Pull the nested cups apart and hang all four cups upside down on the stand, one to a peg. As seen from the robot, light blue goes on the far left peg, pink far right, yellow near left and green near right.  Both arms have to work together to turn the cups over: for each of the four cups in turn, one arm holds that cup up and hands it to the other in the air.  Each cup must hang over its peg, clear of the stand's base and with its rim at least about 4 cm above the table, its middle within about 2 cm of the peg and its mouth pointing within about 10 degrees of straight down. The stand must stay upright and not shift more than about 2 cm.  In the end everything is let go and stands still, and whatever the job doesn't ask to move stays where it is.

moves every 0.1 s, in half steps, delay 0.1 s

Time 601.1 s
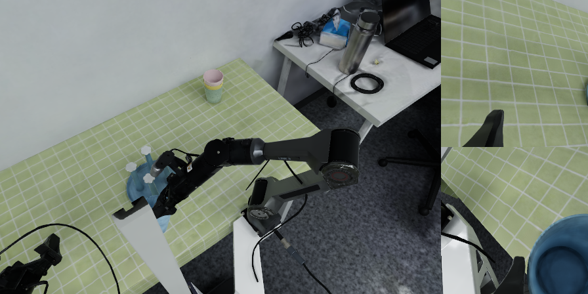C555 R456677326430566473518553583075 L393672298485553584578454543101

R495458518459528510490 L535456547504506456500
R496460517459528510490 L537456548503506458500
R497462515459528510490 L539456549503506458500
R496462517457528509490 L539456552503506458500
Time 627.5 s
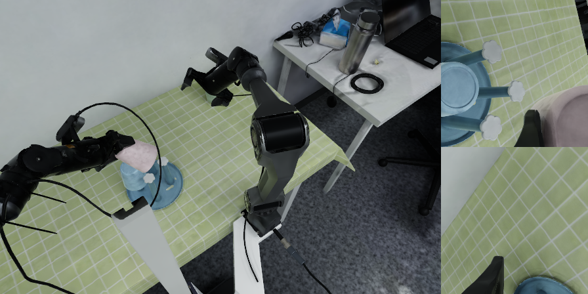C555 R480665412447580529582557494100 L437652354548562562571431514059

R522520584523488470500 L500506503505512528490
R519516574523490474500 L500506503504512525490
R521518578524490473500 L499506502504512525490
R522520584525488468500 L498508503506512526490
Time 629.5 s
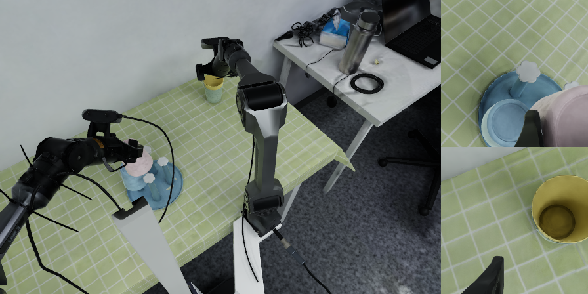C555 R492678448482585549597507525100 L438657357523577560597487479059

R499500529510496492500 L497502505503506520490
R498500530509496494500 L495500504505506518490
R499500529509496494500 L495500504504504515490
R497500525508496496500 L495498504503502510490
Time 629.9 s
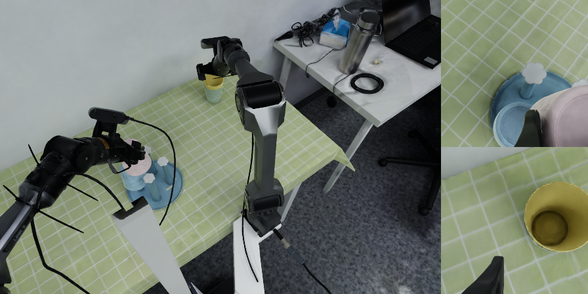C555 R493679450484585550596503526100 L439657357519578560597497474059

R496498519507498497500 L495498504
R496496517507498497500 L496498502
R496494517507498500500 L496496502
R494494515507498500500 L494496501
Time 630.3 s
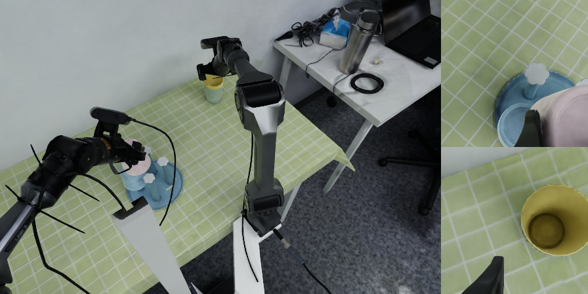C555 R494679451485585550596501527100 L439658357517578560596499473059

R494494515507498500500 L496496502
R495496511
R495498507
R498500503
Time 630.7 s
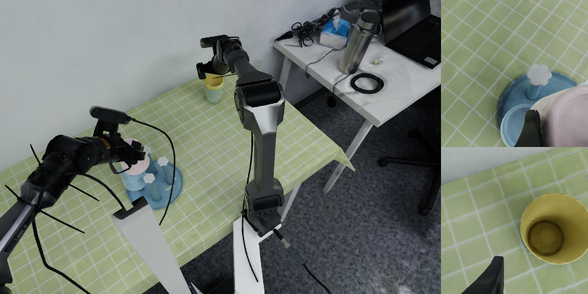C555 R493679453484584553596500528100 L438657358517578561596501473059

hold
hold
hold
R498510506 L501508520
R495520514 L502514538
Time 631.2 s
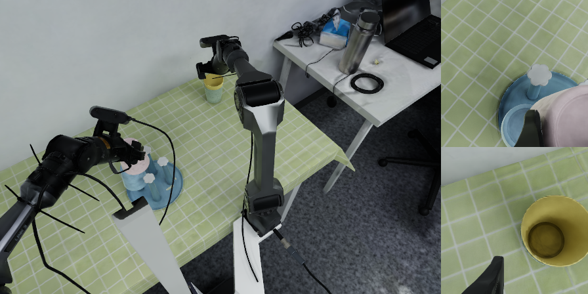C555 R493679453484583553596500528100 L438657358517578561596501473059

R495528518 L501524562
R493532520 L501530574503498500490
R493528517 L501528574
R493526517 L503538568
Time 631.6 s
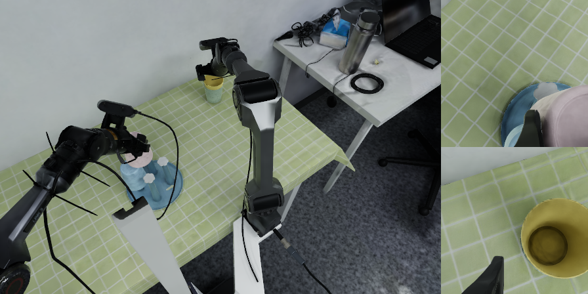C555 R492683456485584553596500528100 L439662367515578560596501474059

R493526517 L503548566
R495518514 L503540551
R496518512 L501546533500500497490
R496518512 L499554519497500498490
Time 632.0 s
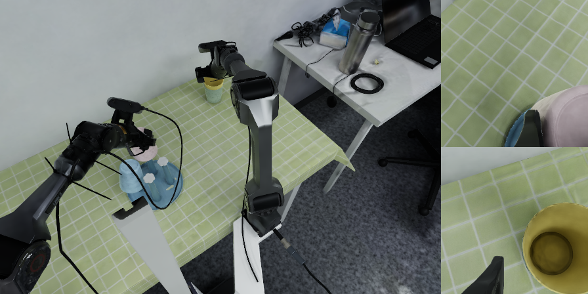C555 R491688458485584553596500528100 L440670376515578561596502474059

R496514509 L500540510
R496514509 L498542506
R496512509 L498544503
R497508508 L496534502
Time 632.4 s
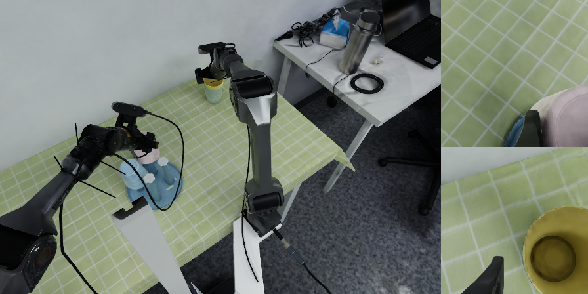C555 R491690460485584553596500528100 L440676378515579560596501474059

R498508506 L497532500
R497510505 L497532500
R497506505 L497524500
R497508505 L497524500
